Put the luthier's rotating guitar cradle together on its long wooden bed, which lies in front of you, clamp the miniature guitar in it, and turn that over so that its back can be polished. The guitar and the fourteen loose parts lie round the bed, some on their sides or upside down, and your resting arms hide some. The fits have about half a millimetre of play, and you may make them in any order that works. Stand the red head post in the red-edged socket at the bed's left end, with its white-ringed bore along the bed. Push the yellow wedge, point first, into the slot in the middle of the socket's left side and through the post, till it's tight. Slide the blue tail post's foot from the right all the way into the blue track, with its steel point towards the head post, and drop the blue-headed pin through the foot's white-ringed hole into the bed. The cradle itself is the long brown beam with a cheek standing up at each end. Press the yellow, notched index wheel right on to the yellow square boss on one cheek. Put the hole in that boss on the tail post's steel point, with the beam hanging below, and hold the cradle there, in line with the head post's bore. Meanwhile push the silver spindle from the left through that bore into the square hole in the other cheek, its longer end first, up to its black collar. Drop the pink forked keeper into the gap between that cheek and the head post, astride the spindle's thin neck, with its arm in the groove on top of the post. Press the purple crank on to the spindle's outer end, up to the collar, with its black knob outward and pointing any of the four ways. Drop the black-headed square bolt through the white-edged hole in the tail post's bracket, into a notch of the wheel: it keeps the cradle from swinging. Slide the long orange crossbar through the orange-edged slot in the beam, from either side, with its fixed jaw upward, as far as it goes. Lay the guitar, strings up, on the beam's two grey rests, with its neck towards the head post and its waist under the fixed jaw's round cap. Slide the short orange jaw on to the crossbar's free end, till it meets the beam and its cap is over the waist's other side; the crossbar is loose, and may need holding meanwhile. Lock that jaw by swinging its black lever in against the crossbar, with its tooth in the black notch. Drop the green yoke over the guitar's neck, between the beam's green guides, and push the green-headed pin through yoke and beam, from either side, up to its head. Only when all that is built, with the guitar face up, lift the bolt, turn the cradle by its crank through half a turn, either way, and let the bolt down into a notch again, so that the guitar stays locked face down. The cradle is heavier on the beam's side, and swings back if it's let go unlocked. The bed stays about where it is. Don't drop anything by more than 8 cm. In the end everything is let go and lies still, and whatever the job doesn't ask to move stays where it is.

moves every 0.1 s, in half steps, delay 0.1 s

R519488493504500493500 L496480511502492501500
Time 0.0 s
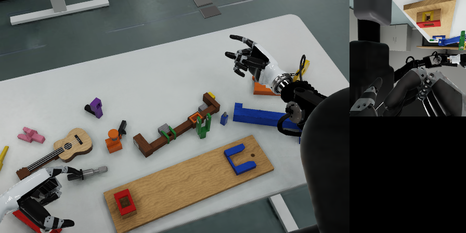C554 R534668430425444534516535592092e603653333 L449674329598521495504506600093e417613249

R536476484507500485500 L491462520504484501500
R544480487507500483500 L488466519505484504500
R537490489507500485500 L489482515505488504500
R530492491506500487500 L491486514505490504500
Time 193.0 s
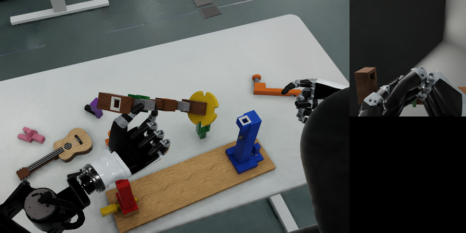C554 R555641368411454498475544586044e653612309 L486634358520427566562561549027e420622269

R474486483490494512500
R474486483488494511500
R481488488491494508500
R478490489491494510500
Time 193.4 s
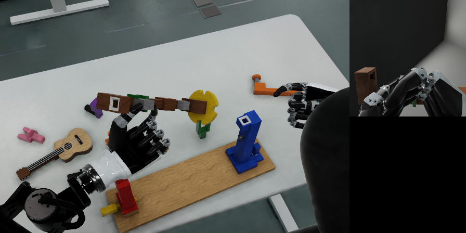C554 R550639364415447499469549581044e652614311 L485634358519427565562560550027e420623269

R476490488490494512500
R473490485488494513500
R473488485488494513500
R482492490493494508500
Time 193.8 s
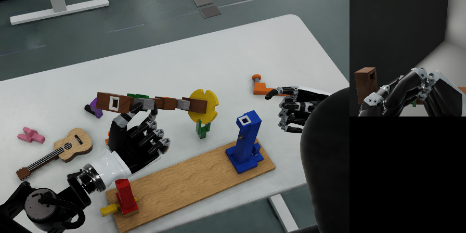C554 R545637362420440501461553575044e651618313 L486634358519427565563560550027e420623269

R482494490493494508500
R478494491488496511500
R473494487488494513500
R471496485488494511500
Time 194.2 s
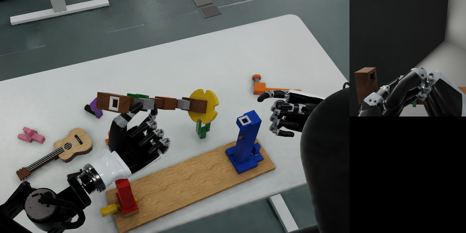C554 R541636360424435502455555570044e650621315 L486634358519427565563560550027e420623269

R482496490491496508500
R482498490491496508500
R476500488491494510500
R473500487488494511500
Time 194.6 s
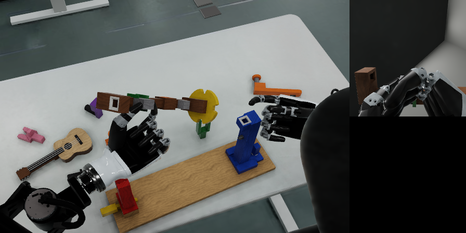C554 R537636358428431504450557565044e648625317 L486634358519427565563560550027e420623269

R470500488488494511500
R478500491491494508500
R478502491491496508500
R476504490489496509500e483536507
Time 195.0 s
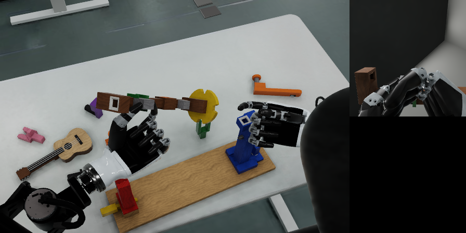C554 R531636355433426507443558558044e644631320 L486634358519427565563560550027e420623269

R472506489488494511500
R471506491488494511500
R474504490489494509500
R474506490489496509500
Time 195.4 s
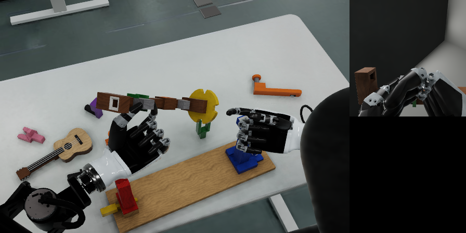C554 R526637353438423511437558551044e640637322 L486634358519427565563560550027e420623269

R471508491489496509500
R471508493489496509500
R471508493489496509500
R471508491488496511500
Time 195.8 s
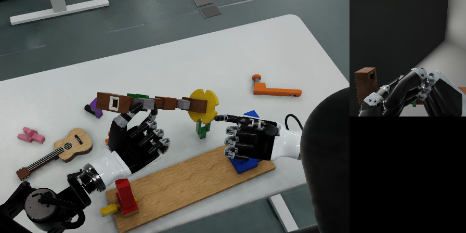C554 R521639352442420515432558546044e636642323 L486634358519427565563560550027e420623269

R479506493491498508500
R478508495494500506500
R475512498491500508500
R471516497489500507500
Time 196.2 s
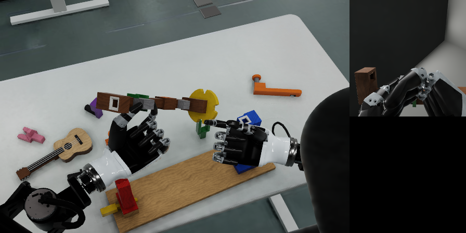C554 R516641351447418520428556541044e631648324 L486634358519427565563560550027e420623269

R471514497491500508500
R471514497491500508500
R472512495491500510500
R480508496494500506500
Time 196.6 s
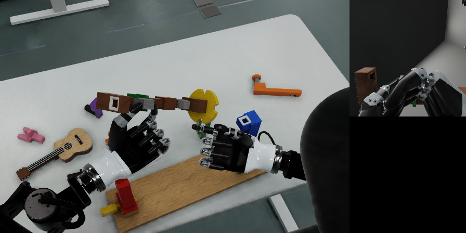C554 R511643351451417524426555538044e626653324 L486634358519427565563560550027e420623269

R483512501494502506500
R481516507492504506500
R476520503491502508500
R477518505491502508500
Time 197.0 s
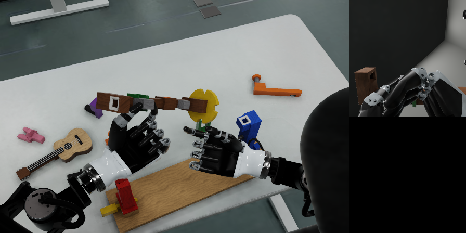C554 R507646351455416529424553537044e621657323 L486634358519427565563560550027e420623269

R475520505491504508500
R477520505491504508500
R479518502492502506500
R483518507494504506500
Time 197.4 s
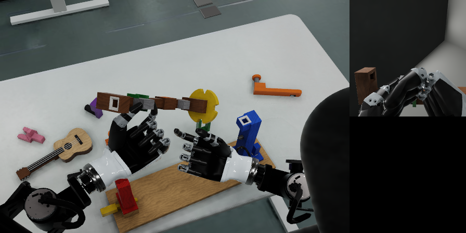C554 R503650352460415535422552536044e614662322 L486634358519427565563560550027e420623269

R486520512494506506500
R485522514494506506500
R486522512494504506500
R486522512494504506500
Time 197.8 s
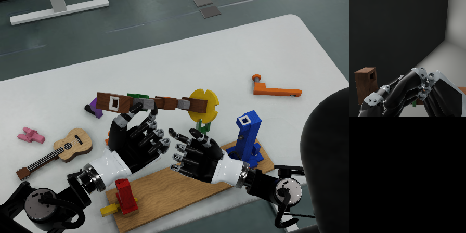C554 R500654355465415540421549537044e609665320 L486634358519427565563560550027e420623269

R486520512494504506500
R486518510494504505500
R489516509494504505500
R494508506
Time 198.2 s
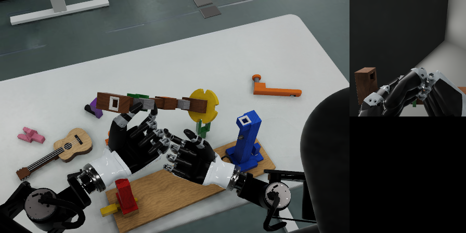C554 R498658358470416544421548537044e604667319 L486634358519427565563560550027e420623269

R495502509497502503500
R496500513497504503500
R493500515
R493500515497502503500e486494512
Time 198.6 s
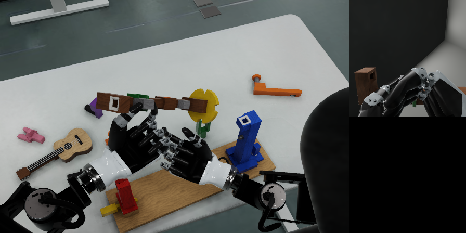C554 R497659360472416547420547538044e601667319 L485634358519427565563560550027e420623269

R494498513497502503500
R491498508499502502500
R493498508497502501500
R495498509497502503500
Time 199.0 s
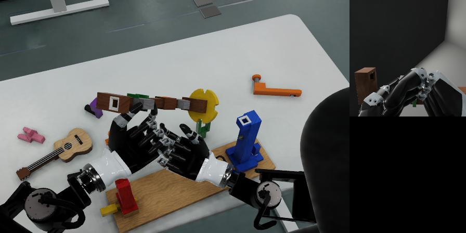C554 R496659362474417549420547538044e599667320 L485634358519427565563560550027e420623269

R495500509
R495500509497502501500
R495498509e492492512
R495498509497502501500e489490513
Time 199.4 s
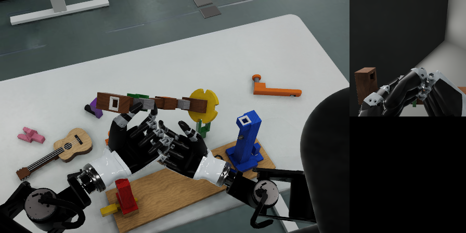C554 R495659364476418551420547538044e598667320 L485634358519427565563560550027e420623269

R495498509
R495500509499502502500
R494500506
R495498509497502503500
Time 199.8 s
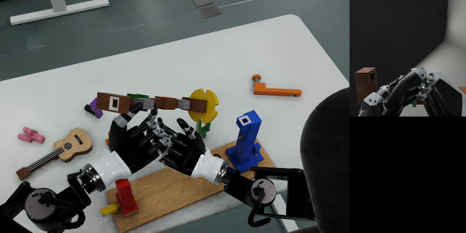C554 R495660366477418552420547539044e596666321 L485634358519427565563560550027e420623269

R498498506
hold
Re498494508
Re498494508
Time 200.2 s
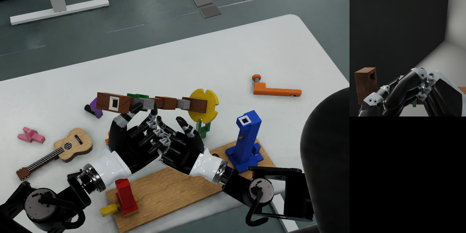C554 R494660367479419554420546538044e595666321 L485634358519427565563560550027e420623269

hold
hold
hold
hold
R499496504
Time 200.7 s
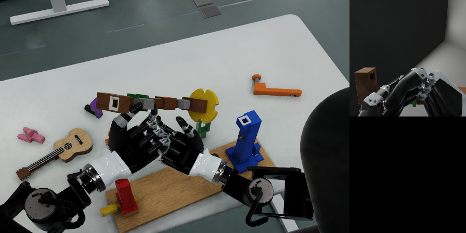C554 R494659367479418554420546539043e595665322 L485634358519427565563560550027e420623269

R498490508
R496488507503500499500
R496486507
R495486509
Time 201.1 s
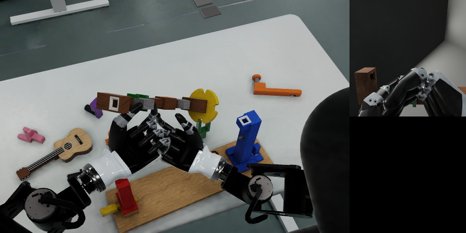C554 R494658368479418553420546539043e595665323 L485634358519427565563560550027e420623269

R497486510
R498486508
R498488508e498484518
R496488507501502498500e498484518
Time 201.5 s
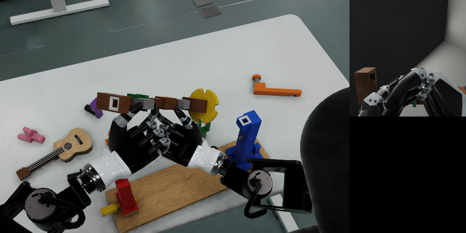C554 R493655370478418553420546539043e595663324 L485634358519427565563560550027e420623269

R496484507
R496486507
R497486510
R496492505
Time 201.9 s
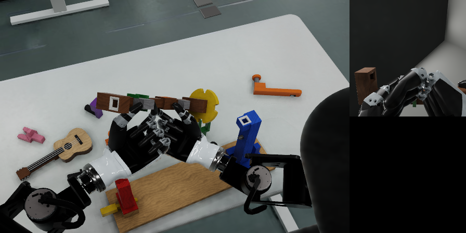C554 R493653371478418553421547540043e594661327 L485634358519427565563560550027e420623269

R499496502
hold
hold
R498500499500500500460
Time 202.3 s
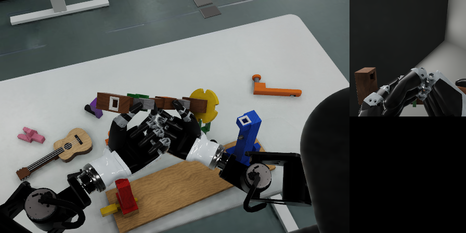C554 R493652372478418553421547540043e594661327 L485634358519427565563560550027e420623269

R498500499500500500460
R498500499500500500478
R498500499500500500478
R498500499500500500478
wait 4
L503500499500500500529
L503500499500500500529
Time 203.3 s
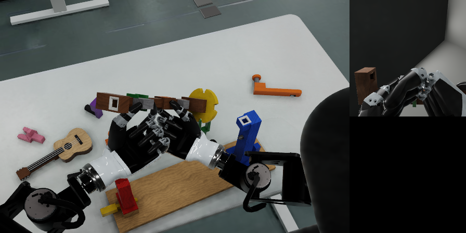C554 R492652372479418553421546540027e594661327 L485634358518427565562560550028e420623269

L503500499500500500520
L497502501499500502506
hold
L497502503
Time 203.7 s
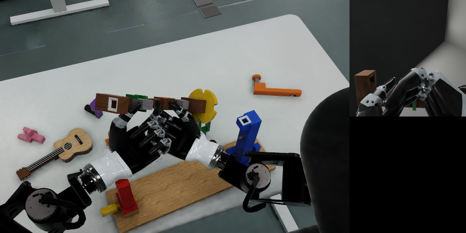C554 R492652372478418553421547540027e594661327 L486634357519426565563560550046e420623269

L497502503
hold
hold
L496508492500498506500
L491516482501496511500
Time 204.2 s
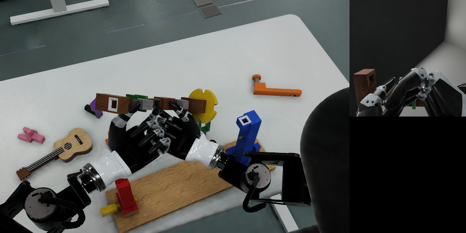C554 R492652372478418553421547540027e594661327 L485634357520427565561561550046e419622268

L488520477502496513500
L490518480502496513500
L483512488505494518500
L475506492509494524500
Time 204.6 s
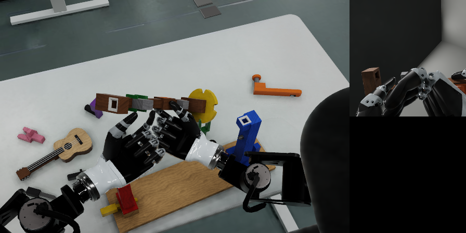C554 R492652372478418553421547540027e594661327 L483638354526428564552566554046e418620265

L475502494508494521500
Re501490511 L474502496508492521500
Re501490511 L473502493509492524500
L475502494507494523500
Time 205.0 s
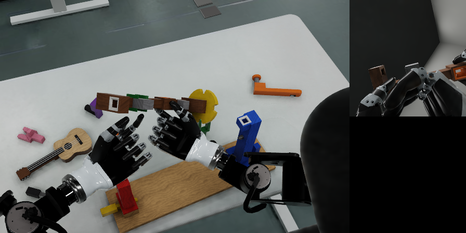C554 R492652372478418553421546540027e594660328 L478639353535429561538570561046e417616261

L475504492506494521500
L474506490506492521500
L472508489503492522500
L482508492501494515500
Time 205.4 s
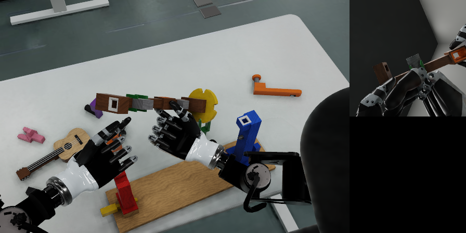C554 R492652372478418553421546540027e594660328 L474640351542432560525572565046e417613258

L481508494504496514500
L479512493505496518500
L472516495506494521500
L478512495505496516500
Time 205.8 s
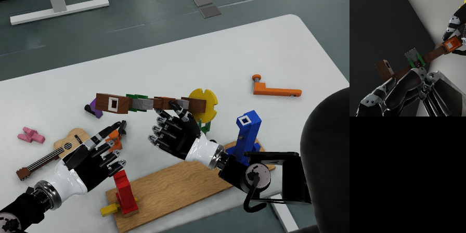C554 R492652372478418553421546540027e594659328 L470642350549436559514572568046e417611255

R504508495496496492490 L479514500505496516500
R507516490494494486490 L475516500506496521500
R512520489493496481490 L473516500507496523500
R508514494495498488490 L481510500504496514500
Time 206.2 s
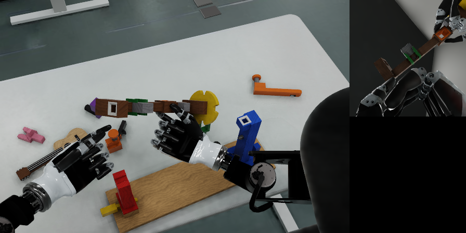C554 R493654370470422555424554536027e598658329 L464645350557441557500569572046e417609253

R509514492495494490490 L483510501504496514500
R509522486492490485490 L479514500507496519500
R511524485493488481490e535476515 L473514500506496521500
R507516490496492486490e524480512 L479510500503498516500
